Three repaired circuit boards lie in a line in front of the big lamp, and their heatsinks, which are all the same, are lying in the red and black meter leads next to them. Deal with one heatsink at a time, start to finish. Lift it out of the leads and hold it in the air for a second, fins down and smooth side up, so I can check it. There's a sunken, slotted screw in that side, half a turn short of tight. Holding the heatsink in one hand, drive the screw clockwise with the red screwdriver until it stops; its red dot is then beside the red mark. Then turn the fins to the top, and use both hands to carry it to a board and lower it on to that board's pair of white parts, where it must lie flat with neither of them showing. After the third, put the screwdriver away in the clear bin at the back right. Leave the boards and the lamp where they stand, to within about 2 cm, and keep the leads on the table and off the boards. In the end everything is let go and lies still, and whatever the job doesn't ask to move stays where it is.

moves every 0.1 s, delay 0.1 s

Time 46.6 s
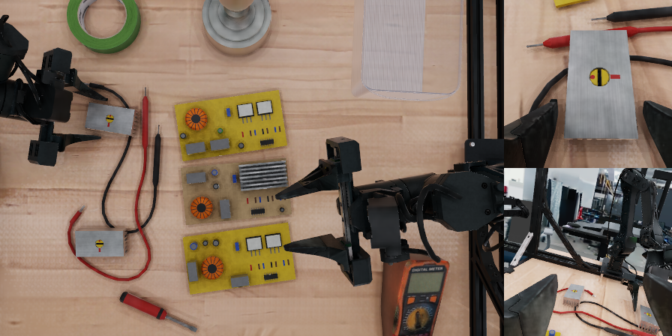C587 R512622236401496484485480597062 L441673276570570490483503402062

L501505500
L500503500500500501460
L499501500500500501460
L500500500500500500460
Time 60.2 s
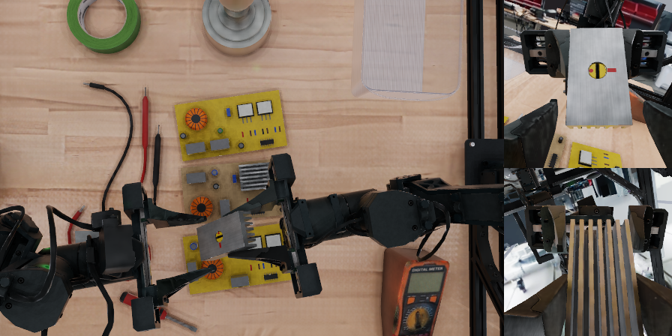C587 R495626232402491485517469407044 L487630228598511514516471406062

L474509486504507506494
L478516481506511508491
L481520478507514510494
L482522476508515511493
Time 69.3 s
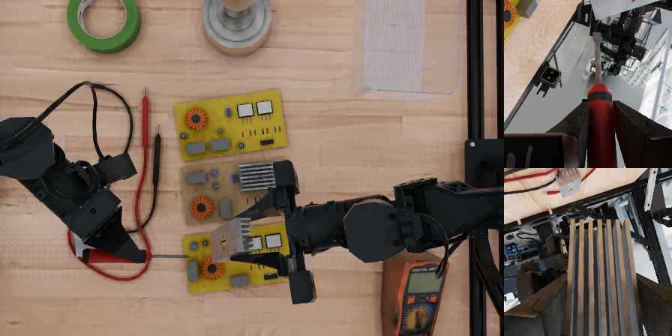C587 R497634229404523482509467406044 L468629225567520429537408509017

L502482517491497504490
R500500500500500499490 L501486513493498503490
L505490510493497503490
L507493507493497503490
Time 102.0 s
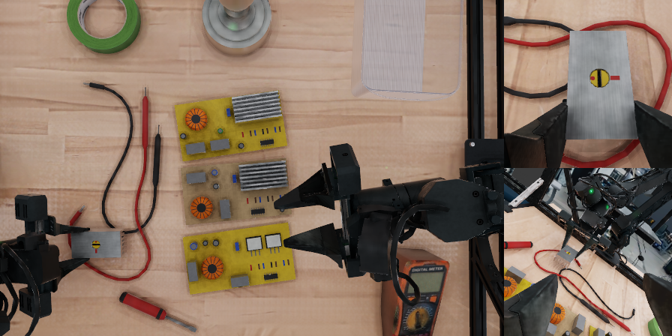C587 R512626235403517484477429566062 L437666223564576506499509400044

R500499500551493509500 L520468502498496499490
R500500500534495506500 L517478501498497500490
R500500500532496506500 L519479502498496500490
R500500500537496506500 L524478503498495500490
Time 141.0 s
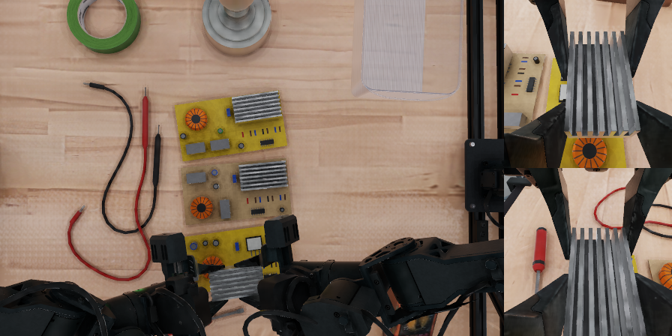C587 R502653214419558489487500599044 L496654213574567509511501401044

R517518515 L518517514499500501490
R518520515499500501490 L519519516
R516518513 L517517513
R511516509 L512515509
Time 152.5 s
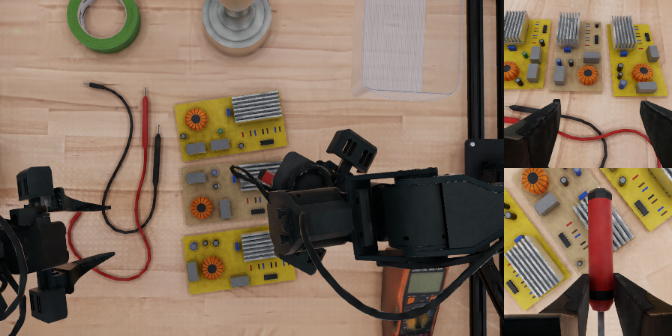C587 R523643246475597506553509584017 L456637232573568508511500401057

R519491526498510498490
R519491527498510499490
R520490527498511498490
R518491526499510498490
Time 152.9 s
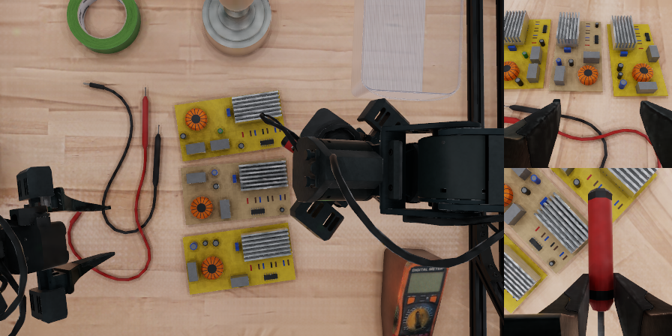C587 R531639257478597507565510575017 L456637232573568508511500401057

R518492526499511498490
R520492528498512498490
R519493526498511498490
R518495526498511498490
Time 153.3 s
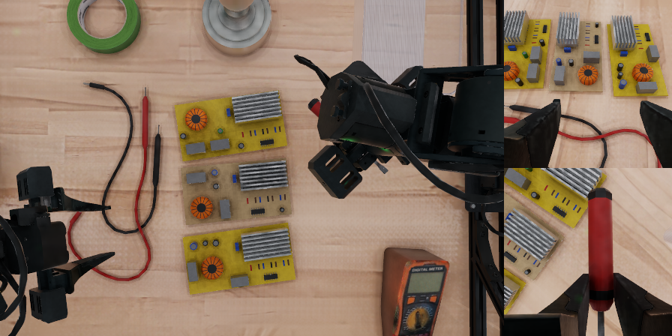C587 R539636268482598508577509563017 L456637232573568508511500401057

R519497528499512498490
R518498527499512498490
R519499527498512498490
R520499529498514498490
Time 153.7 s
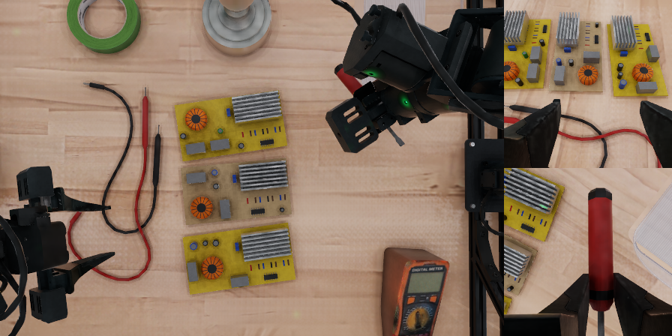C587 R546635279487599508587507549017 L456637232573568508511500401057

R519499527498513498490
R518499527498513498490
R520500529498513497490
R519500527499513497490
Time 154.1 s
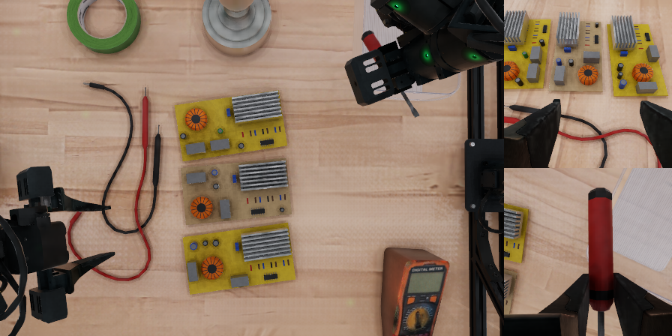C587 R554634290491599507595506531017 L456637232573568508511500401057

R519500526498513497490
R520499529498514498490
R519500528498513498490
R518502527498512498490
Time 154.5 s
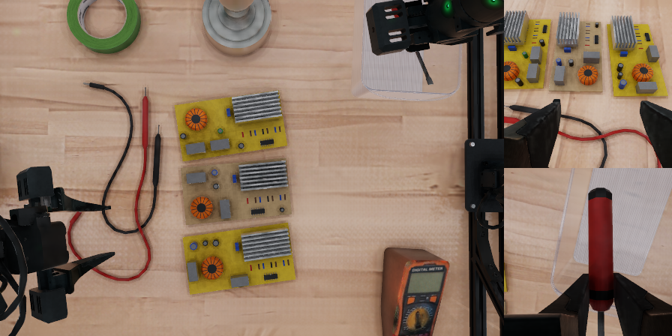C587 R561634301496600506599503513017 L456637232573568508511500401057

R519503528498513497490
R516502524499511498490
R512513519499508499490
R512525518499506499490
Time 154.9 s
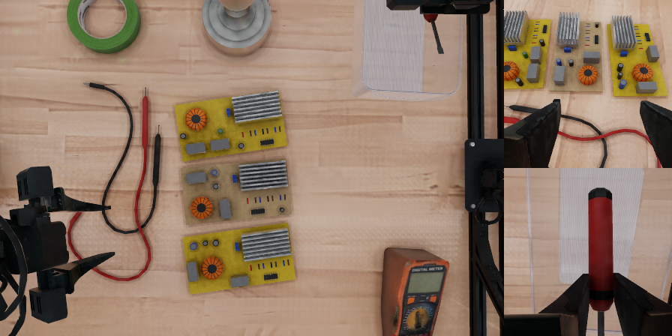C587 R567637310499600504600501499017 L456637232573568508511500401057

R508520513499504499490
R503523507
R501530505
R502530504
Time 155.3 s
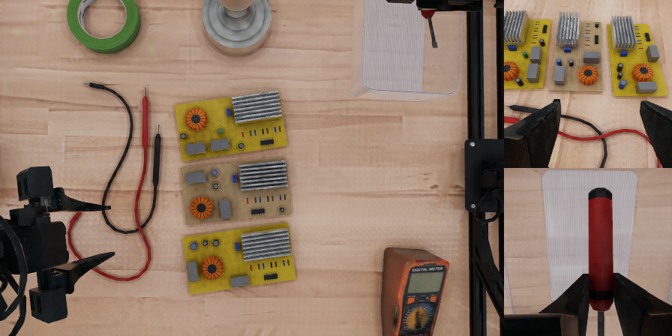C587 R570648314500600503600500495017 L456637232573568508511500401057

R501527503
R500525503
R501523502
R500518501
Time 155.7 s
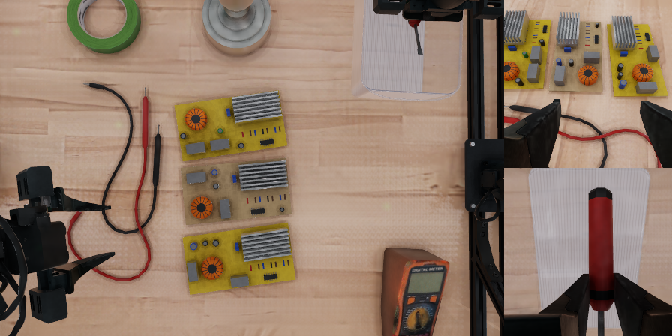C587 R570658315500600503600500495017 L456637232573568508511500401057

R500515500
R500512500
R500510500
R499508500
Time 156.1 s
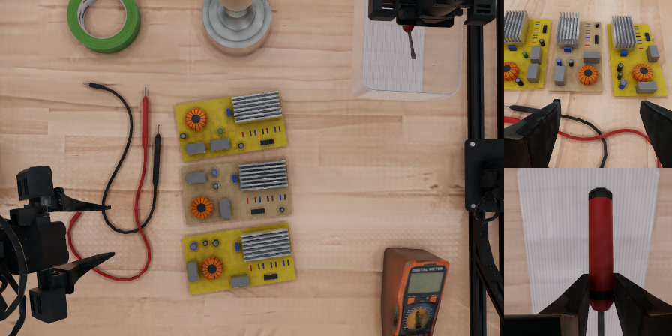C587 R570663315500600503600500495017 L456637232573568508511500401057

R500506500
R500505500
R500505500
R500505500
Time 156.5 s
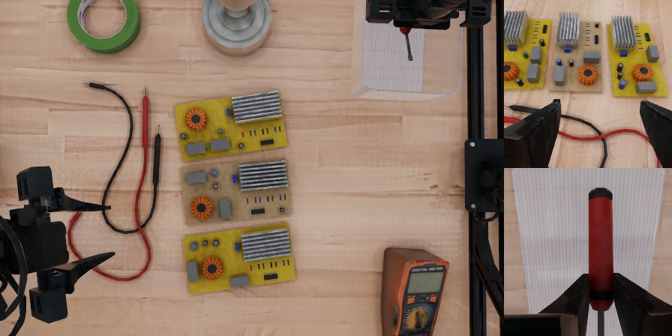C587 R570665315500600503600500495017 L456637232573568508511500401057

R500505500
R500504500
R500502499
hold
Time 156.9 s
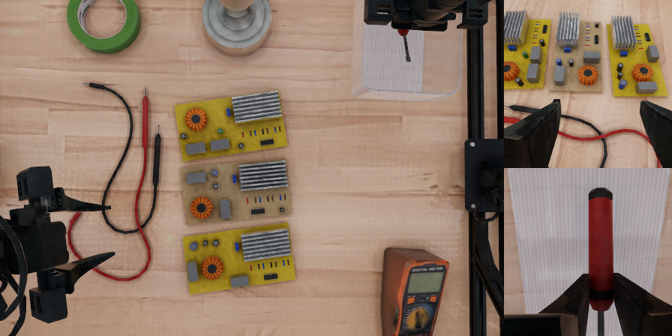C587 R570666315500600503600500495017 L456637232573568508511500401057

hold
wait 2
R500500500500500500516
R500499501500500500516
R500500500500500500513
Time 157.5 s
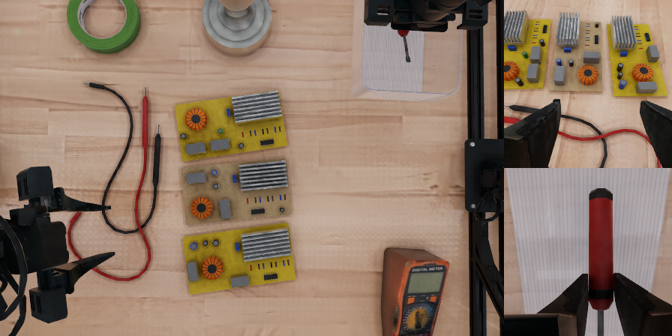C587 R570666315500600503600500495029 L456637232573568508511500401057

hold
hold
hold
R500494499
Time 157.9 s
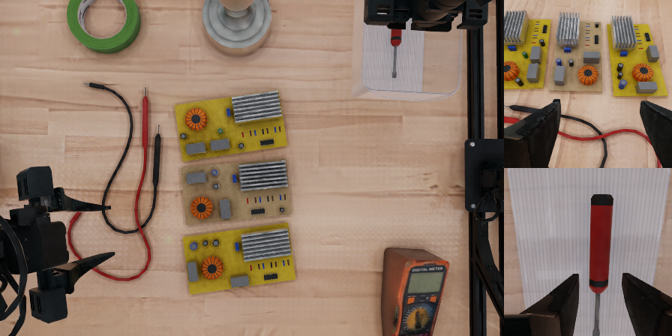C587 R570666315500600503600500495031 L456637232573568508511500401057

R500488499
R500475500
R501467500
R501459499
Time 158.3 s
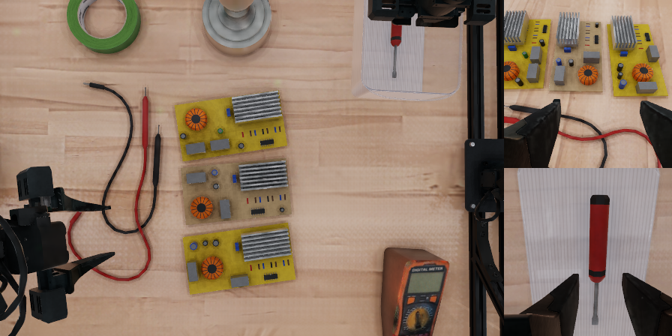C587 R570658315500600503600500495031 L456637232573568508511500401057

R501457499
R500458499
R500460499
R501471499
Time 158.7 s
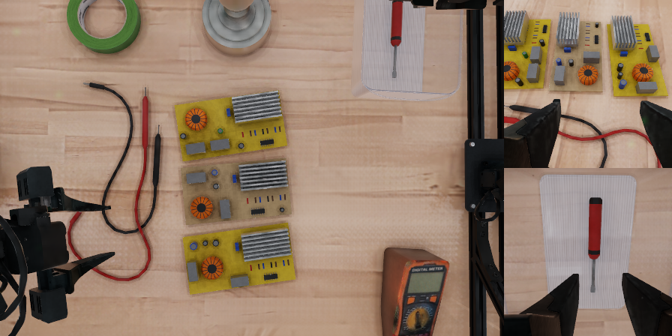C587 R571641315500600503600500495031 L456637232573568508511500401057

R501480500
R501492500
R500497501
hold
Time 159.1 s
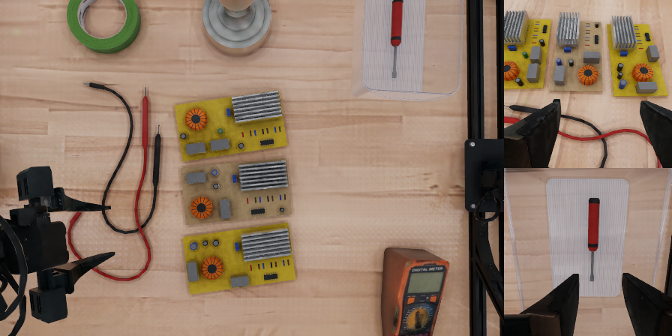C587 R571636315500600503600500495031 L456637232573568508511500401057

hold
hold
hold
hold
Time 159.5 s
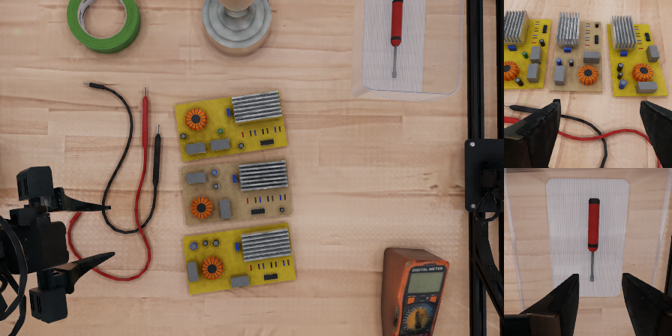C587 R571636315500600503600500495031 L456637232573568508511500401057

hold
hold
hold
hold
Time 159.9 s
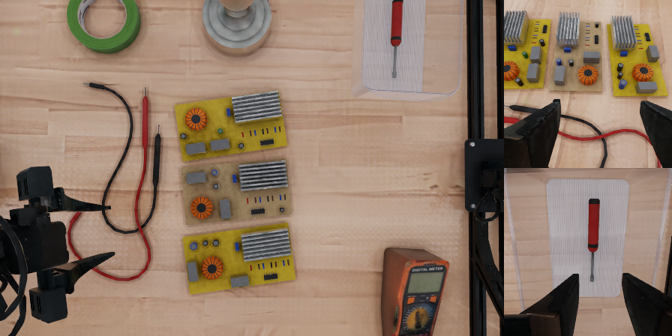C587 R571636315500600503600500495031 L456637232573568508511500401057

hold
hold
hold
hold
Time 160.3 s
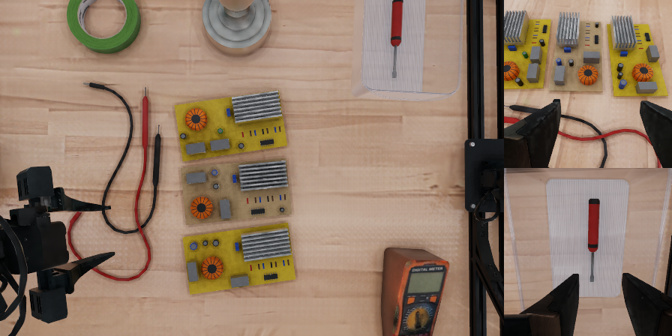C587 R571636315500600503600500495031 L456637232573568508511500401057

done
